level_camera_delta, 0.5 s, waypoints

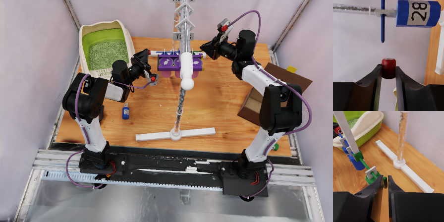R 172 672 670, -76 11 64, 64 -1 76, 6. L -83 722 668, 69 -2 73, 5 100 -2, 22. Camera 921, 1 89 46, 100 -1 0

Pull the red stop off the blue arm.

R504500501500501500494 L501493491502502500483
